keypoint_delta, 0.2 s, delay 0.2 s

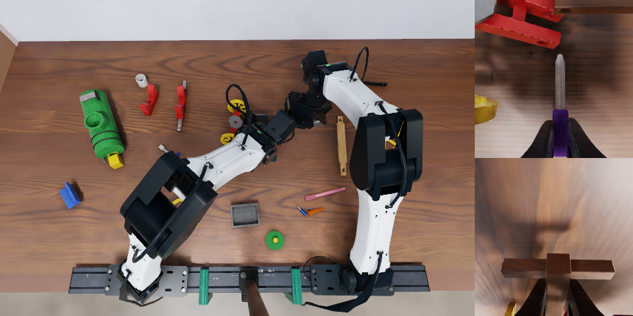R 141 755 382, -39 92 -1, 3 0 -100, 11. L 48 753 296, -1 92 38, 100 0 1, 9. Camera 794, 0 94 34, 100 0 0

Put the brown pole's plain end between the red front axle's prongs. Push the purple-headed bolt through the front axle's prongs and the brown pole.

R501492500498500490497500512 L500500500491500500509500500
